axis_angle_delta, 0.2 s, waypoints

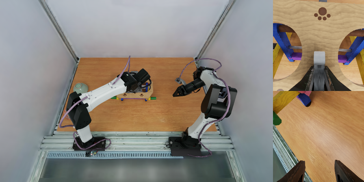R 289 -265 130, -9 67 -74, 44 -64 -63, 39. L 313 24 188, 50 1 -87, 3 -100 0, 12. Camera -107 4 858, 51 0 -86, 0 -100 0

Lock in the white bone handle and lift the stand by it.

right position: 0.0 0.0 0.0; rotation: -0.09 0.87 -0.49 0.3; gripper: 3.8
left position: 0.2 0.0 -0.7; rotation: 0.00 -0.22 -0.98 0.2; gripper: 0.0
